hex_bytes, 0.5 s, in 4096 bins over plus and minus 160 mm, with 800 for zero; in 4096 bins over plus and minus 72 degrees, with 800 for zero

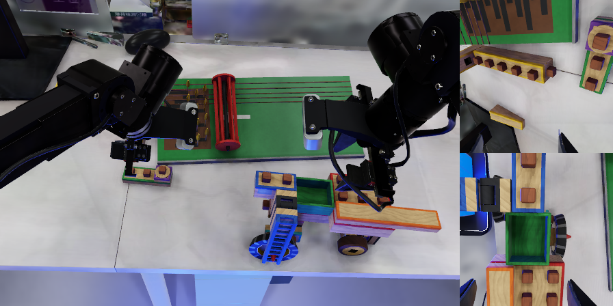R 186 475 314, -28 96 1, 7 1 100, 64. L -135 549 436, -13 83 54, -6 54 -84, 53. Camera 700, 4 82 57, 100 -5 0

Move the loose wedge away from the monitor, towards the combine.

7FC7FC8088047FF80042350B631C1275D82242B634
